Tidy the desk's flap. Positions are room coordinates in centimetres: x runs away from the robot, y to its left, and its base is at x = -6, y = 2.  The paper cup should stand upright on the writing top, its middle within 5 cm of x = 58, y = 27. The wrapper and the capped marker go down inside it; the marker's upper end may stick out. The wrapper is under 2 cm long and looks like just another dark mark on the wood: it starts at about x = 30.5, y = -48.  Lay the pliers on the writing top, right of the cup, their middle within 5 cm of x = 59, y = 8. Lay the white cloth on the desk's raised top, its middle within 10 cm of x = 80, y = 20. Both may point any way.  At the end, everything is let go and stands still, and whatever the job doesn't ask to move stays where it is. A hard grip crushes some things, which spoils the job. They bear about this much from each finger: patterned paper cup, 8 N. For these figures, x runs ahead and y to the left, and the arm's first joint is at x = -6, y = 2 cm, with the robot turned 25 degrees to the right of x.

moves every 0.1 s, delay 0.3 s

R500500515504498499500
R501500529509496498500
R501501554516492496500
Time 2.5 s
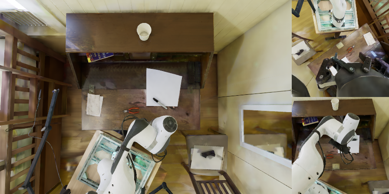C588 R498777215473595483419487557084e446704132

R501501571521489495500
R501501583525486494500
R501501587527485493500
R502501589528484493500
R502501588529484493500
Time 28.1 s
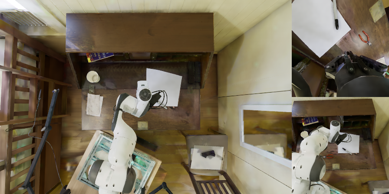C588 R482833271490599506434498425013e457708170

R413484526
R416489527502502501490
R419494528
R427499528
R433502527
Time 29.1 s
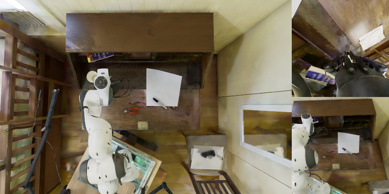C588 R420827291485598510435498424013e446711178

R451508522500502498490
R470505515499502498490
R486502508499502497490
R497499503499502497490
R502497499499502496490
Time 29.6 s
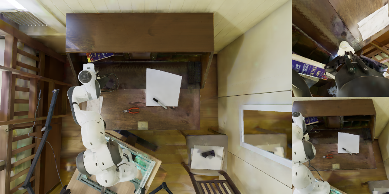C588 R398830300484598511436498424013e441717188

R502497497499502496490
R502497495499502496490
R501497495499502497490
R501498495
R502498496
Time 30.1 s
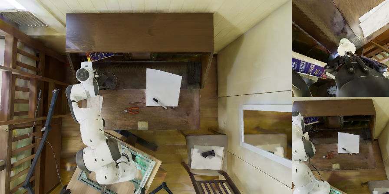C588 R395831302485598511435499424013e440719191

R503498497
R503497498
R502497498
R501498498
R500500498
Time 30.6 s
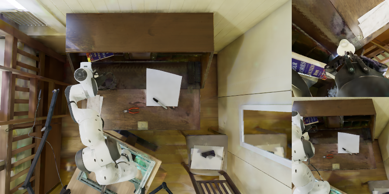C588 R395831302487599511434499425013e439719191

R500501498
R500502498
R500502498
hold
hold
hold
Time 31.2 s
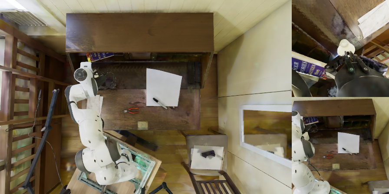C588 R396831301487599510434499425013e439719190

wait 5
R498511504
R497522508
R496532509
R494540511
R493543511
R493542511
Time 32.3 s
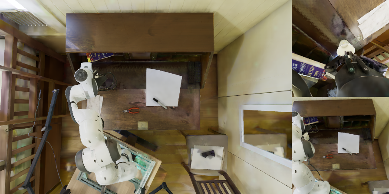C588 R396832301487599510434499425013e439719191

R494530511
R496518510
R497508510
R497503510
R497502510501500500514
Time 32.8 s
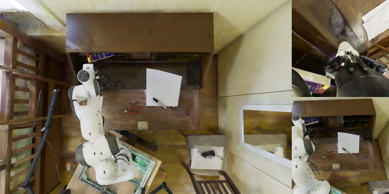C588 R395845301487599510434499425013e437724196

R498502510500500500511
R498503508500500500511
R498504506
R499504503
R500502501
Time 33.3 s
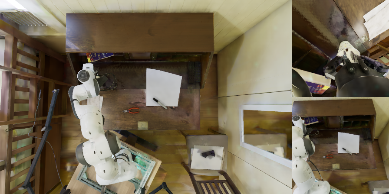C588 R394845303487599511434500425023e437724197

hold
R500498498
R501498498
R501498497
R501499497
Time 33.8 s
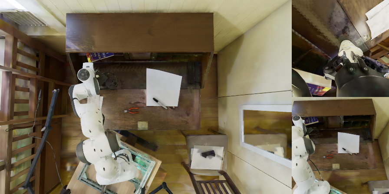C588 R394847305487599511434500425024e437726199

R501499497
R501498497
R500498498
R500498498
R500498499
R500498499
R500498499
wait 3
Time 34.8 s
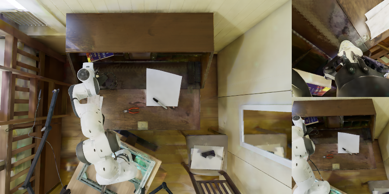C588 R394846304487599510434499425024e437726198

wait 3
R502487497
R504473496
R506458494
R508447493
R516450490
R523457487
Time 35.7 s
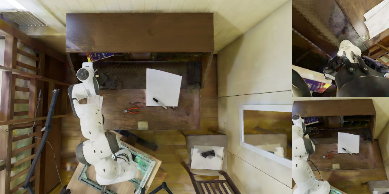C588 R394843304487599510434499425024e437724197

R543478480499499500500
R560495474498498499500
R577508468497497499507
R587513464497497499507
R592514462498496499509
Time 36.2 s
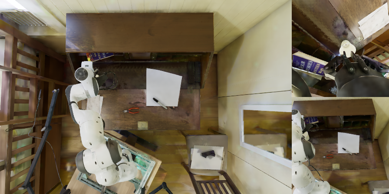C588 R402827301489599510433500426024e441717188

R592512462499496499500
R590511463500496499506
R588511465501496500500
R587511466501496500507
R588512467501496500500
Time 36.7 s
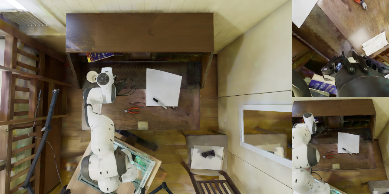C588 R435832288494600504434499425035e448712180

R588513469501496499507
R588513470502496499500
R585514473502496499500
R582514474502496498500
R580516476502496498500
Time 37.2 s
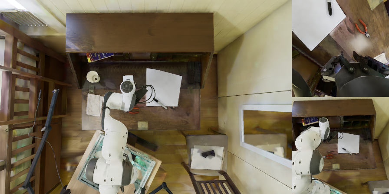C588 R469837274496600499435497424044e455709174

R579519478502495497500
R571530483502495497500
R564540487502496498500
R545548494502496498500
R531552500502496499500
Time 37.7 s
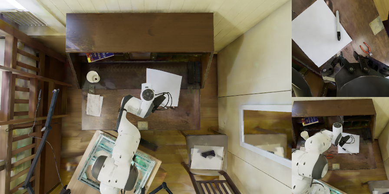C588 R499842262498600498436497423046e461710174

R517538506502497499500
R510524509503497500500
R508510511504498500500
R508502513504498500500
R508500512504498500500
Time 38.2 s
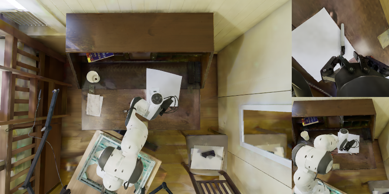C588 R512856256500600496438497422046e466714181

R507501512504498500500
R507502509503498500500
R505504505
R504504502
R502503501
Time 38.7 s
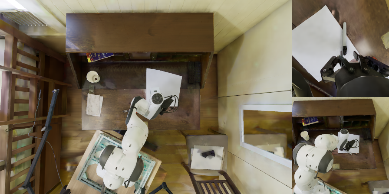C588 R513857258500600498439498421046e467715182

hold
hold
R498498500
R498498500
R498499500
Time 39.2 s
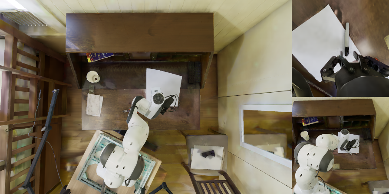C588 R514858259500600499440499420046e468716184

R498499499
R499499499
R499499499
R499499499
R499499499
R500499499
R500499499
R500499499
R499499499
R499499499
R499504499
R499510500
R499516500
R500522501
R501520501
R502516501
R502510502
R502507502
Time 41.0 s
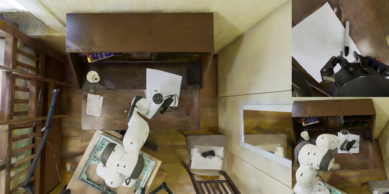C588 R513861259500600499439499420046e468717185

R502505502500499500460
R501504502500499500460
R501503502500499500460
R501501502500499500467
R501500501500499500477
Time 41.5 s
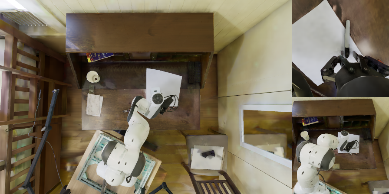C588 R514864259500600499439499421038e469718187

R501500501500499500483
R500500500500499500483
R500500500500500500483
hold
hold
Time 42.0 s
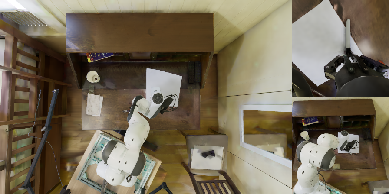C588 R514864260500600499440499420017e469719187

R496486501
R493472502
R484455505500500501490
R476441505500499502490
R462434507501499504490
R452433509502498505490
R436439513503498509490
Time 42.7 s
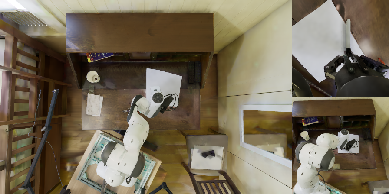C588 R513859262500600501441500419017e468717185

R424445517505497512490
R415450519506495514490
R413454521507493514490
R413456521507493515490
R414457521508493516490
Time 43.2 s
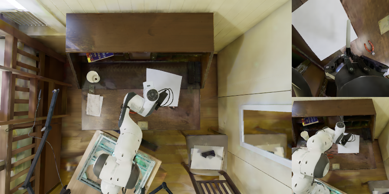C588 R494838271490599507444500417017e461710174

R414458522508493518490
R415459522509493520490
R414461523510493523490
R413463523511493524490
R412466523513494528490
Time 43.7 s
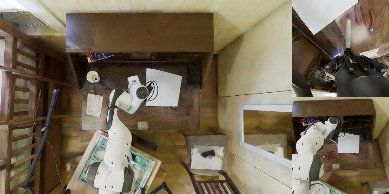C588 R462823283469594517451500413017e456707169

R411468523514494530490
R411473524514495532490
R411477526514495532490
R417484526511496527490
R422489525509496522490
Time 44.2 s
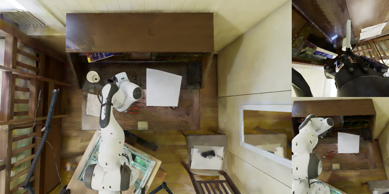C588 R429810293438573530456500410017e453708170

R428494524506497515490
R431496522505497511490
R439499520503497507490
R447502519502499504490
R465504514
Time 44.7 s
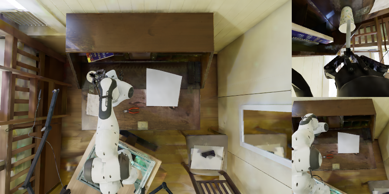C588 R397804303418544536459500409017e451711179

R480504509
R491503504
R496502502
R497501500
R497501499
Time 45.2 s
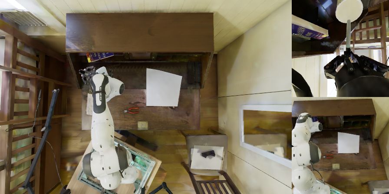C588 R384804308416539536460500408017e449714184

R498501499
hold
hold
hold
hold
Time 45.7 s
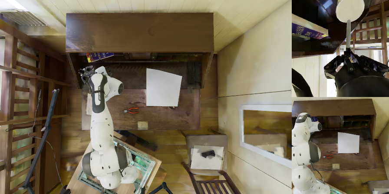C588 R383804308416540537460501408017e448715185

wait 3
R499511500
R499523501
R501537500
R503547500
R507551499
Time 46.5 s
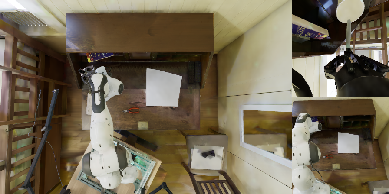C588 R384806308416540537460500408017e448715186

R509552498
R509546498
R508539498
R506532499
R505527500
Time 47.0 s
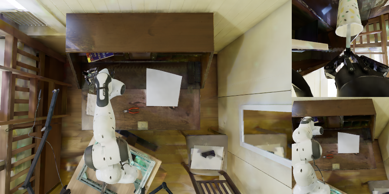C588 R385824307416541536460499409017e449720193

R503516502
R502507503
R501500503
R501497503
R501496502502499501521
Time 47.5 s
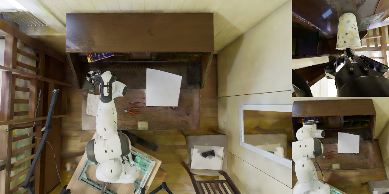C588 R387834306417542536460499409017e450724198

R501497501502499501521
R501497500501499501521
R500498499500499501512
R499499498
R498500498
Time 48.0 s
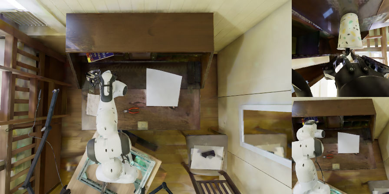C588 R387834307417541537460500408030e450725199

R498501498
R499501498
hold
hold
hold
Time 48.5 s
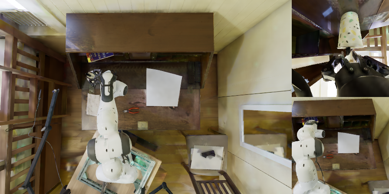C588 R387833307416540536460500408038e450725199

hold
hold
hold
hold
R510495495
R521490491
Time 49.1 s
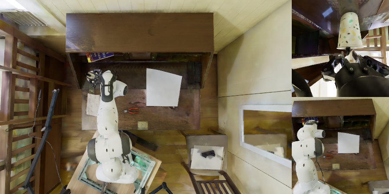C588 R387833307416541536461500408038e451725199

R532483485
R539477480
R549469472499500499500
R555465465499499497500
R562476452497496488509
R567489441495493479509
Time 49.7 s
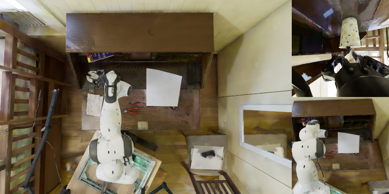C588 R395831305416540536461501408038e453722196

R566503433494491471515
R563511431494489467508
R562517432495489464515
R562520433495489463508
R563521434496490463517
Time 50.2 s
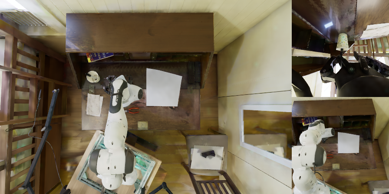C588 R419829289423559525472505404052e456714183

R564521434496490463510
R562520436497490465509
R560518438498490467500
R558518441499491470500
R557518442499492472500
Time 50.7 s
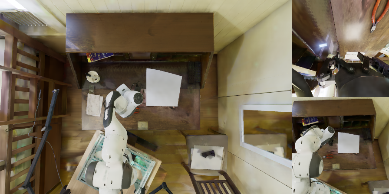C588 R444840266456589507494505400075e454708170

R550524450500494477500
R542530457501496481500
R528534472502498487500
R517537483502500492500
R508527494502501496500
